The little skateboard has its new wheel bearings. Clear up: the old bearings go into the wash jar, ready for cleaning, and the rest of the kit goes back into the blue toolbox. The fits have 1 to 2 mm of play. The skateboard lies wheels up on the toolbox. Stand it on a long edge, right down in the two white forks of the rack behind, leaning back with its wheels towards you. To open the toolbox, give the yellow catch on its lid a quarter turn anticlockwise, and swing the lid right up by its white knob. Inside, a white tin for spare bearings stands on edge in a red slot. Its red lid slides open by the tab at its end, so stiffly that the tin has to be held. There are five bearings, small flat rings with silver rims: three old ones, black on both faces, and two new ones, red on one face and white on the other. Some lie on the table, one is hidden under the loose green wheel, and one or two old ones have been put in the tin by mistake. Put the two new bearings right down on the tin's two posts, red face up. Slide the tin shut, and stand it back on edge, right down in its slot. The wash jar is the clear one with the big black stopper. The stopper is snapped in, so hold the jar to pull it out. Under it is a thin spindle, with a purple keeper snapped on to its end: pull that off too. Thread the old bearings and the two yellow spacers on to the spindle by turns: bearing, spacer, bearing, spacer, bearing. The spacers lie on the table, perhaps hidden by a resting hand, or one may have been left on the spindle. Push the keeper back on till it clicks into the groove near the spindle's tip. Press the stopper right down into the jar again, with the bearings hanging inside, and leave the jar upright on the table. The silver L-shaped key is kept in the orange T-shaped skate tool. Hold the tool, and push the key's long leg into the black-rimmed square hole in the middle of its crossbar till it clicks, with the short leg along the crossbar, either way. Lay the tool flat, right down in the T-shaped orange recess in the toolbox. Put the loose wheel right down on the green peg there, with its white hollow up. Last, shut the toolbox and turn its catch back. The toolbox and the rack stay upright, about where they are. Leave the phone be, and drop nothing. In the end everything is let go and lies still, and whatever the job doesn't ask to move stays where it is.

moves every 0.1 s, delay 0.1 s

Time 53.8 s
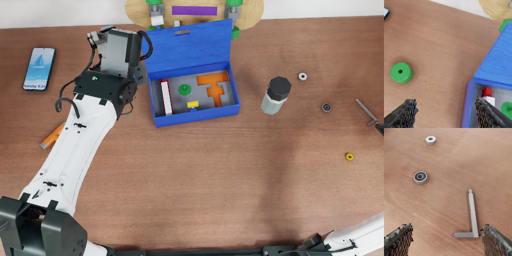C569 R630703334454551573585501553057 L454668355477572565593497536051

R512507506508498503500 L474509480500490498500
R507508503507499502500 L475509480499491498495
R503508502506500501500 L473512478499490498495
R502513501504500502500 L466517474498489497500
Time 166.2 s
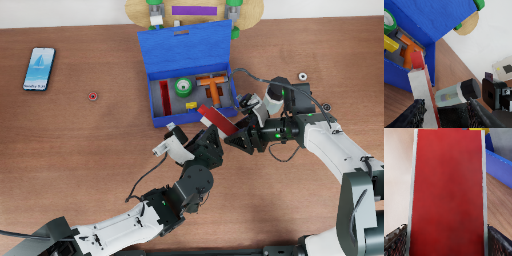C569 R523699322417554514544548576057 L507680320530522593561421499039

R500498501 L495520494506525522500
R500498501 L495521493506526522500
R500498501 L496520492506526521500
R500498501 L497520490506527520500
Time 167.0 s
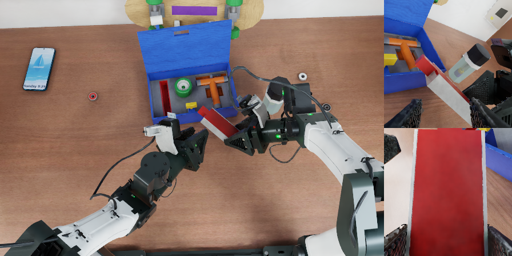C569 R523697321417555512544550575057 L503685321560524577574446460044

R511509484514489491490 L497523485507528518500
R512523481516485488490 L497523485506528518500
R511532482516482486490 L498521485507528517500
R510534485517481485490 L499515488508528516500
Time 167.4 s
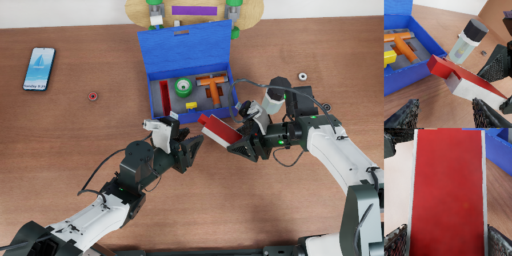C569 R525699316421560509537536585057 L500691319571533563570460441046

R508532489517480485490 L500509491510528514500
R506532490514478485490 L499506493511528513500
R503532492512477485490 L498507493512528513505
R502529498513477485490 L498506494512528512505
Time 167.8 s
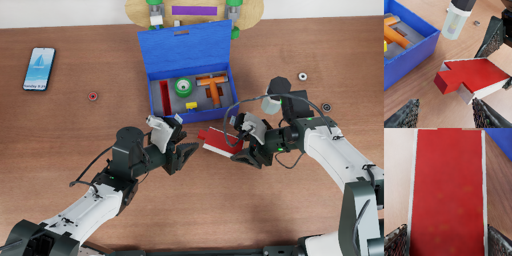C569 R527707312428569503523519595057 L498694317578542546559472425048

R499523507515476487490 L498506495513528511500
R497520512514476487490 L497506496514528511500
R494521516512477488490 L495506496514528510500
R492522519511479489490 L495506497515527510500
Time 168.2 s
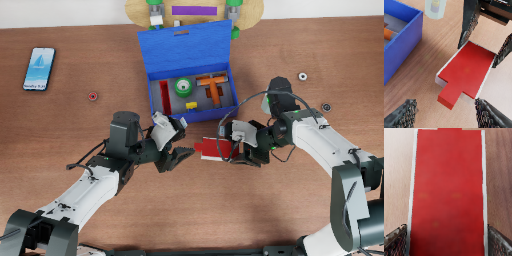C569 R525712315436577497501505600057 L496697316581552527542482411050

R495527515508485492490 L495507499516526509500
R499532508504491494490 L495510500515526508500
R502530503502495496490 L498515501513520505500
R503524500500497497490 L501518502511514502500
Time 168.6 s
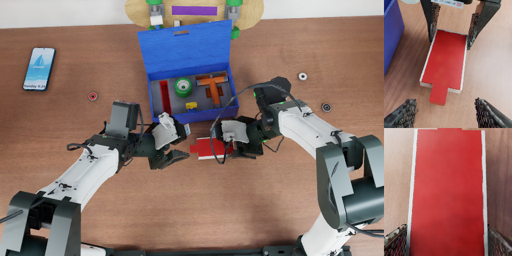C569 R523718320440580496490498599057 L494701315580559514521494402050

R503520496499497497490 L503519500507509500500
R503518494498498497490 L503516498503506499500
R503516494498498497490 L502516496500504499500
R503515493497499498490 L502516494498503499500
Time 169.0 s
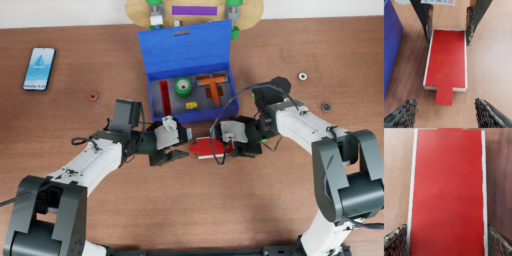C569 R523720321441580497489496599057 L495704317580559514516503401050

R503515493497499498490 L503517493497502499500
R503514493497499498490 L503518491496502499500
R503514492497499498490 L503520489495502499500
R503512493497499498490 L503523488494502499500
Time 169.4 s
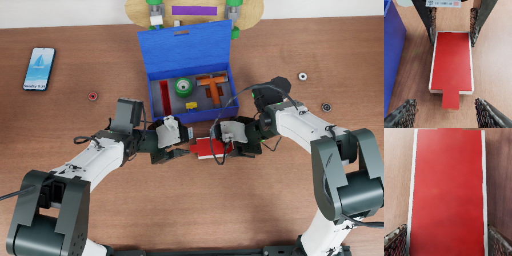C569 R523722320441581495489498599057 L496705319580558515515506401050

R502507495 L502521487494502500500
R501503498 L501518486493501500500
L500515486494501500500
L499515487494501500500
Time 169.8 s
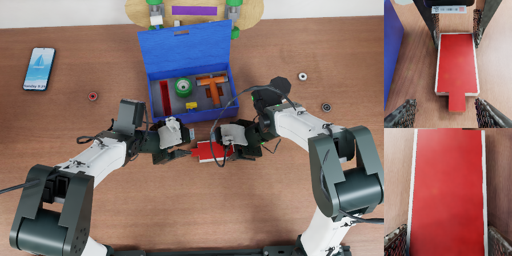C569 R524723319442581494488499599057 L496707319580558515514505401050

L499514487494501500500
L499514488494501500500
L499511490495501499500
L500506493497501499500
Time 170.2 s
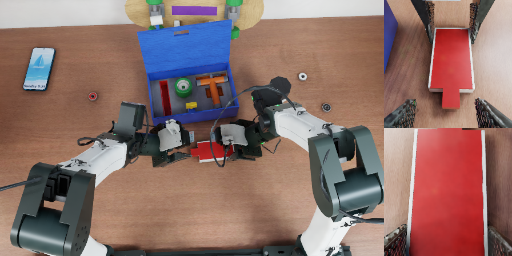C569 R524723319442581494488499599057 L496710317580559512514502401050

L501502496
L501499498
hold
hold
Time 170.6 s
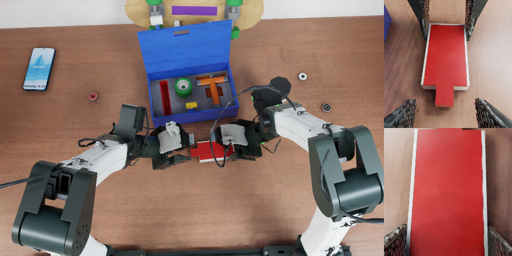C569 R524723319442581494488499599057 L496711316580559511514500401050

hold
hold
hold
L502506501
L505511502500501500500
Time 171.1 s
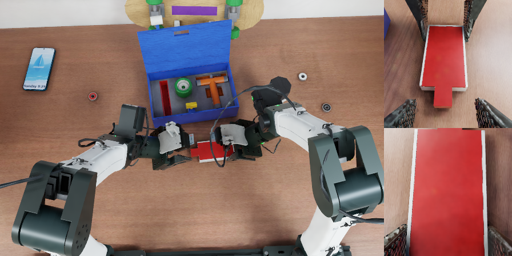C569 R524723319442581494488499599057 L496711316581558511513501401050

L507516500
L508516499499502501500
L505510499
L504509500
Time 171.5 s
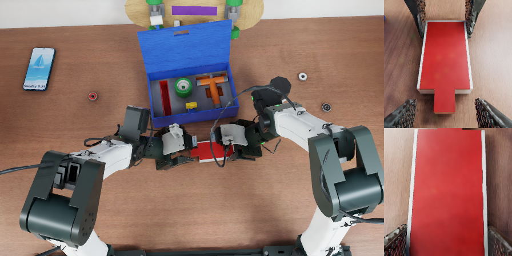C569 R524723319442581494488499599057 L498716316581558509511500401050

L504508502
L505510502
L503508500
L502507501
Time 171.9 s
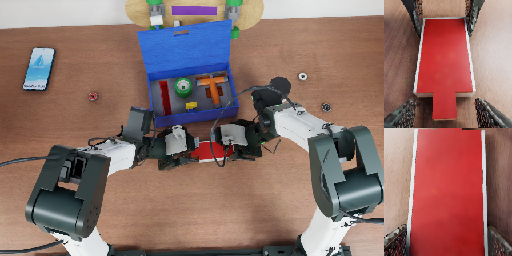C569 R524723319442581494488499599057 L500718316582557509510501400050

L502507502
L503509502
L503509501
L501506501
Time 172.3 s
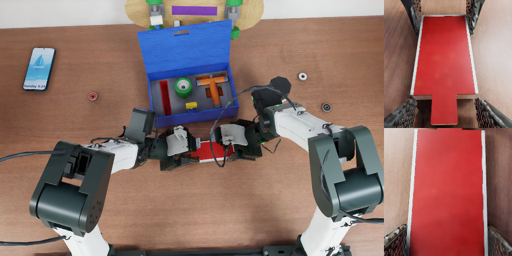C569 R524723319442581494488499599057 L501720317582557509510502400050

L500504501
L499503502
L499503502
L499503502
L499503502
L499502502
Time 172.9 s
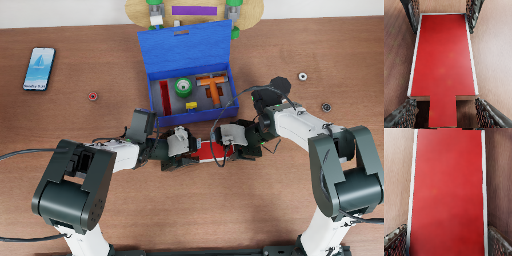C569 R524723319442581494488499599057 L501720316582557508510500401050

L499502502
hold
hold
hold
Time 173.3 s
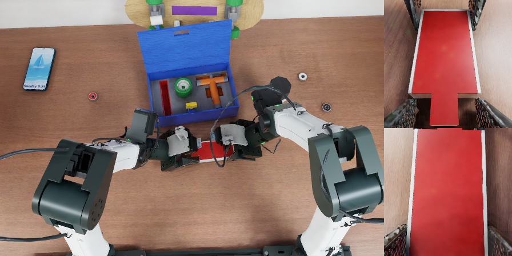C569 R524723319442581494488499599057 L501721317581558509511500401050

hold
hold
L501499500500501499460
L501499500500501499460
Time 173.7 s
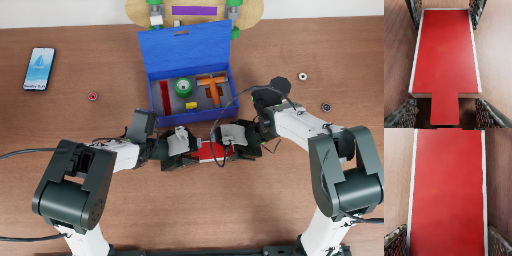C569 R524723319442581494488499599057 L501721317581559509511500401030

L501499500500501499470
L501498500500501499481
L501498500500501499481
L501498500500501499481
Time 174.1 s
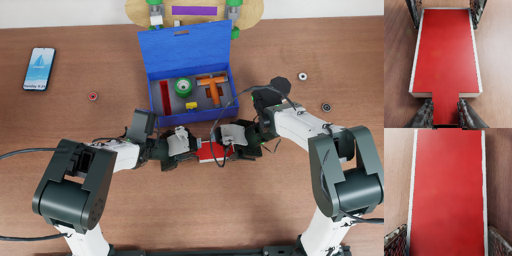C569 R524723319442581494488499599057 L501721317580559509511500401020

L501498500
L501498500
L501498500
L501498500
hold
L501498501
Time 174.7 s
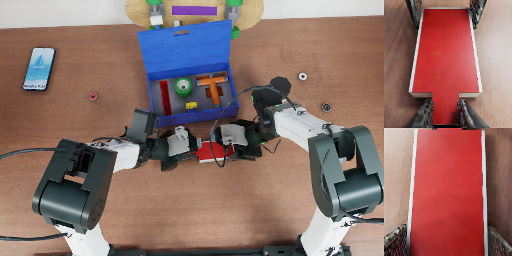C569 R524723319442581494488499599057 L501721317580559509511500401020

L501498501
hold
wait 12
L491499499
L481499497
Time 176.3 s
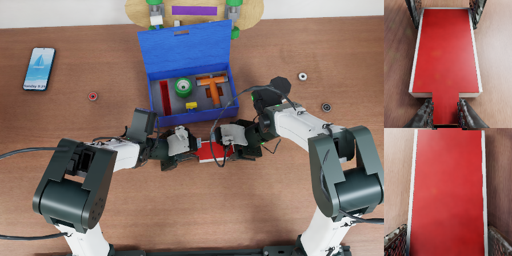C569 R524723319442581494489499599057 L501721317581559508511500401020

L473499495
L468499494
L466499494
L467499494
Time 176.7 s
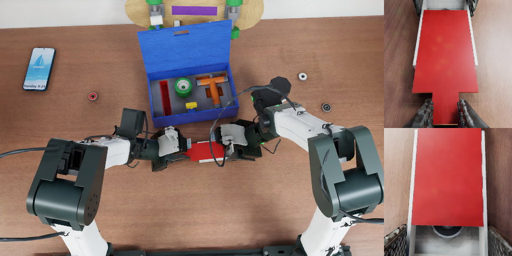C569 R523723319442581494489500599057 L492721316582557507510499400020

L476499495
L479499496
L481499496
L482499496
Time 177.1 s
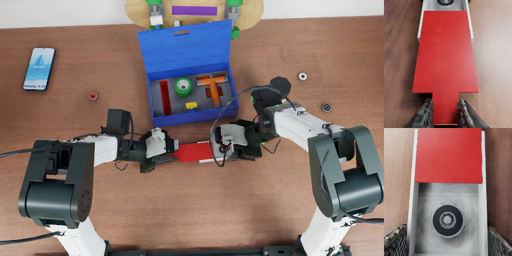C569 R523723319442581494489500599057 L485721315582557507510498400020

L484499496
L486499497
L487499497
R502501501 L488499497
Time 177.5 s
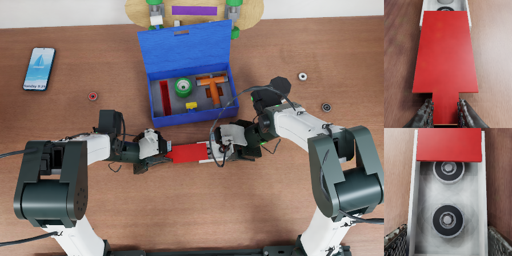C569 R523723319442581493489500599057 L481721314582557507510498401020

R502501501 L488499497
R502501501 L488500498
R502501501 L491500498
R502501502 L494500498
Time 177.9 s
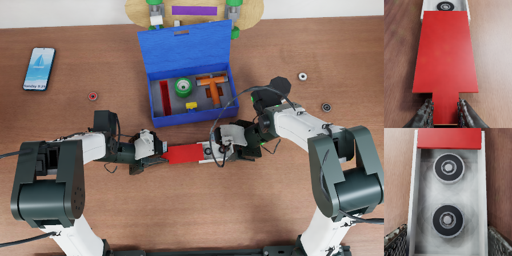C569 R523723319441581493488500599057 L479721314582557507510498401020

R502501502 L495500499
R502501502 L496500499
R502501502 L496500499
R502501502 L496500499
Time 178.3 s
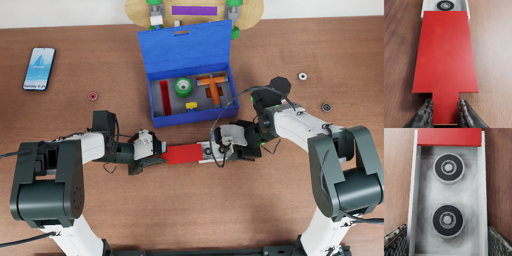C569 R523723319441581493488500599057 L479721314582557507510498401020

R501500502 L497500499
R501500501 L498500499
hold
hold
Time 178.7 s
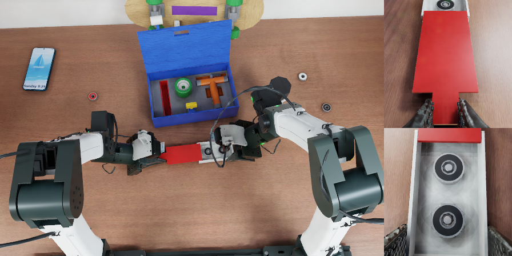C569 R523723319441581493488500599057 L478721314582557508510499401020

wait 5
L500500499500500501519
L500500498500500501519
L499500499500500501516
L499504497497498502500
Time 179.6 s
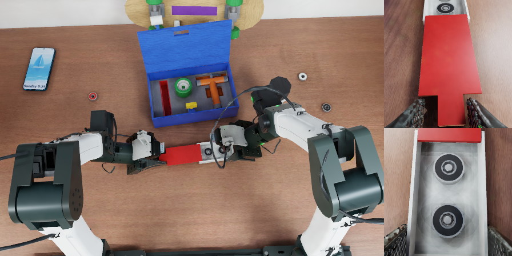C569 R523723319441581493486498599057 L478719314582556509508503400038

L499506497495498502500
L499506497495498502500
L498505500496498502500
L498505500497498502500
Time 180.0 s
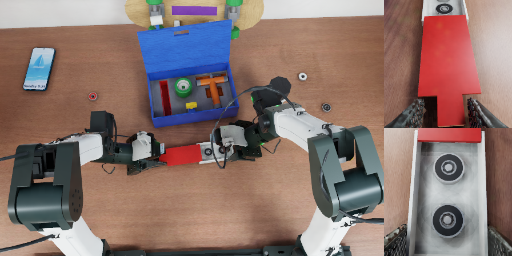C569 R523723319441581493486498599057 L478720313582557508509502400038

R500500501499502499526 L498504500497499502500
R500500501499502499526 L499503499
R500500501499502500521 L499502500
R500500500498503500500 L500502502
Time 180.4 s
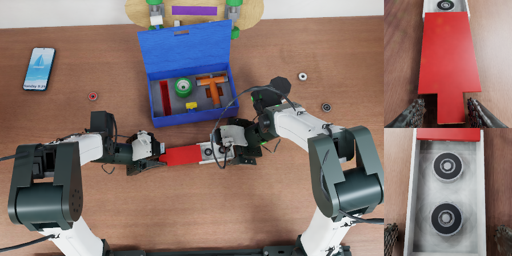C569 R523723319442581494486497599081 L478720313581558508510500401038

R500500500498503500500 L500501501
R499500500498503500500
R498496505500502501500
R497493511502502501500
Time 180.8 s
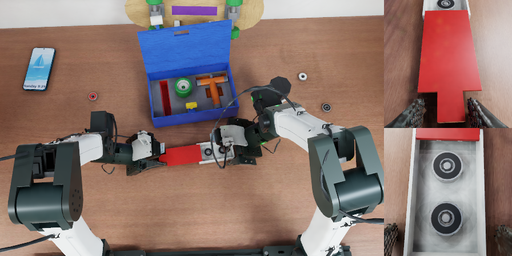C569 R524723319442581494486498599081 L477721313581558508510500401038

R497480510
R497467509 L500499502
R499454512502506502500 L500499502
R499442518504511503500 L500499502
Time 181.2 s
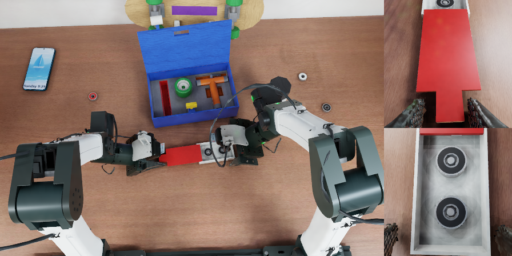C569 R525721318446584491487502599081 L477721313581558508510499401038

R499440521505514504500
R502446522504519504500
R507453522501524503500
R510457522500527503500
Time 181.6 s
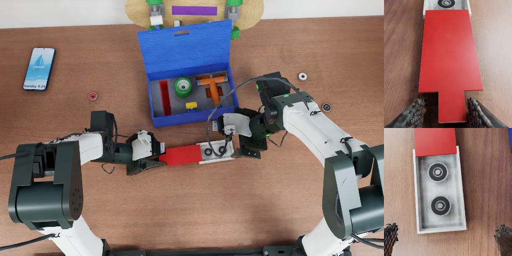C569 R527708322446584501502500600081 L477721314581558508510500401038

R510457523500528503500
R511458523499529503500
R511460523499529502500
R512463523500530502500 L490491499
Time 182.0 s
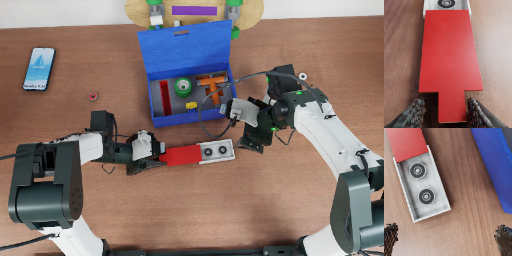C569 R531701327451586512528503596081 L477721314581558508510500401038

R512464522500530502500 L481482498
R513464522500530503500 L480471503505496499500
R513464523501530503500 L485462510511494498500
R512467519501527503500 L506461513511491497507
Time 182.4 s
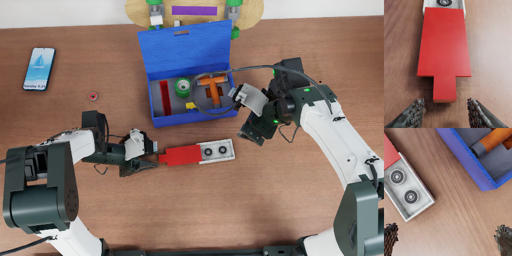C569 R535696331458588522554505584081 L472715313580559510514498401038

R510469517501524503500 L523467512507488494507
R509470516502522503500 L535473505500485492500
R506472514503517503500 L531483494491488491500
R506471514503517503500 L531491494489486491505
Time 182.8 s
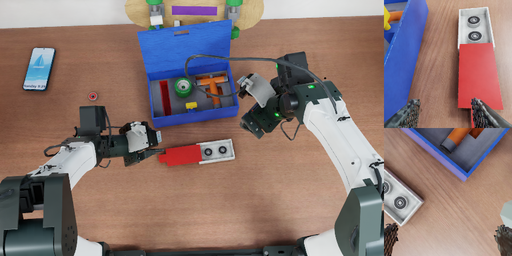C569 R539694335466590527570505571081 L480704320581552527523514404044

R507469515503518503500 L533497500492484492505
R508468516504518503500 L536499500491483493500
R509469516504519503500 L535503501489480493505
R509470516503521503500 L534505505490478493505
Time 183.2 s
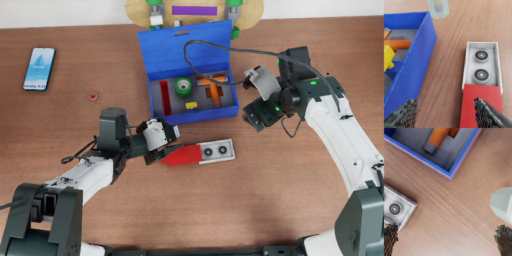C569 R541691337472591531580505559081 L493701323582544538534516407051

R509470516503520503500 L531508507490478494500
R510471516503521503500 L528514509489476494505
R510474516502521503500 L527514511491475495505
R510476516501520502500 L525513511493476495500
